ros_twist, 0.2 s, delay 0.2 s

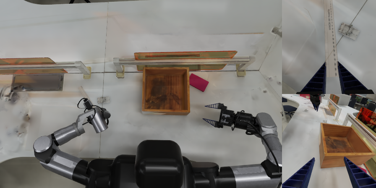R 312 -302 233, 25 91 -34, 96 -17 24, 71. L 313 346 141, 25 28 -93, 60 -79 -8, 28. Camera 139 -10 1406, 24 6 -97, 1 -100 -6

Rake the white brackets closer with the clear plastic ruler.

right_twist: {linear: {x: 0.000, y: 0.000, z: 0.000}, angular: {x: 0.00, y: 0.00, z: 0.00}}
right_gripper: {position: 0.072}
left_twist: {linear: {x: 0.009, y: 0.000, z: -0.127}, angular: {x: 0.14, y: -0.31, z: 0.60}}
left_gripper: {position: 0.000}
